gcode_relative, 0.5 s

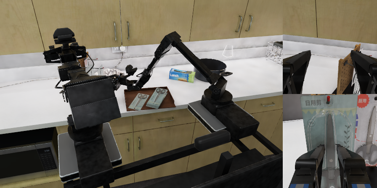R 487 121 186, 56 82 10, 83 -56 1, 19. L 294 311 466, 100 7 5, 7 -100 -1, 65. Camera -591 313 747, 79 -32 -53, -37 -93 0

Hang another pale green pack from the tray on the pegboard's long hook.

T1 G91 G1 X12.7 Y20.7 Z-1.1 A0.0 B0.0 C0.0 S12.6
